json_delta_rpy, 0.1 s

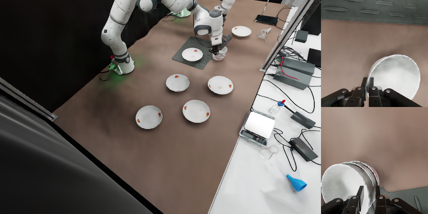R 616 -81 91, 13 32 -94, -29 -89 -34, 22. L 451 287 51, -26 0 -97, -97 -2 26, 7. Camera 850 -1139 860, -36 42 -83, 83 55 -8

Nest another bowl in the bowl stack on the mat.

{"right": {"position": {"x": -1.1, "y": -3.0, "z": 7.1}}, "left": {"position": {"x": -1.1, "y": 0.5, "z": 2.9}, "rotation": {"roll": 0.0, "pitch": 0.2, "yaw": -0.1}, "grip": 0.00}}
